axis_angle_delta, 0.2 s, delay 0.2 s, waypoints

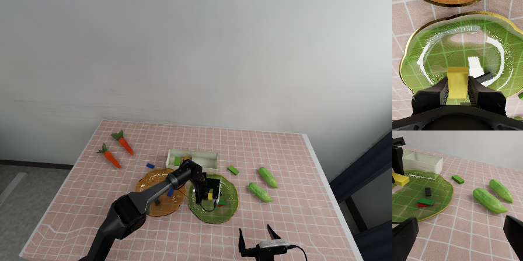R 178 -274 133, 95 10 -30, 16 -97 17, 100. L 326 -87 80, -2 -30 -95, 99 -14 2, 28. Camera -41 -44 903, 68 3 -73, 7 -100 3

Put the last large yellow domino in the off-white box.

right position: 0.0 0.0 0.0; rotation: -0.89 -0.45 -0.09 0.1
left position: 5.8 3.4 2.0; rotation: 0.01 -0.03 1.00 20.8; gripper: 1.7
